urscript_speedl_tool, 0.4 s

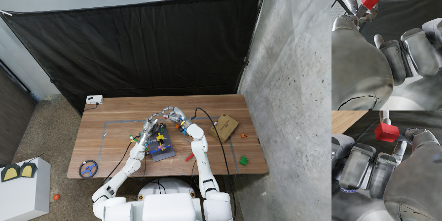R -38 1011 664, -97 25 7, -15 -32 -94, 6, tips -36 -156 227, -36 -169 228, -13 -144 130, 6 -146 130, 25 -150 123. L -69 1052 658, 74 -67 12, 11 29 95, 35, tips -37 141 236, -38 184 236, -12 143 138, 9 144 134, 28 149 125. Camera 1391, -1 83 56, 100 2 0

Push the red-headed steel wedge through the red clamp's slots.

speedl(in_tool([-0.026, 0.000, 0.016, -0.06, -0.01, -0.01]), a=5) # right
rq_move(255) # right
set_thumb([0.000, 0.000, 0.000]) # right
set_index([0.000, 0.000, 0.000]) # right
set_middle([0.000, 0.000, 0.000]) # right
set_ring([0.000, 0.000, 0.000]) # right
set_little([0.000, 0.000, 0.000]) # right
speedl(in_tool([0.000, 0.000, 0.000, 0.00, 0.00, 0.00]), a=5) # left
rq_move(165) # left
set_thumb([0.000, 0.000, 0.000]) # left
set_index([0.000, 0.000, 0.000]) # left
set_middle([0.000, 0.000, 0.000]) # left
set_ring([0.000, 0.000, 0.000]) # left
set_little([0.000, 0.000, 0.000]) # left
